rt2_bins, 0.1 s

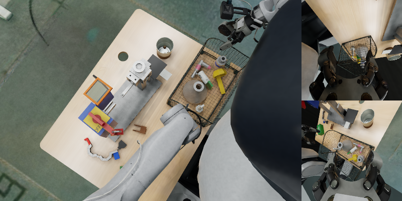R 217 -386 242, 45 54 -71, 36 -84 -40, 90. L 179 -36 166, -5 -12 -99, 94 -34 0, 89. Camera 220 101 1107, 11 -17 -98, -84 -54 0

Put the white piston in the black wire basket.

0 128 128 128 128 128 128 65 130 130 128 127 129 128 65
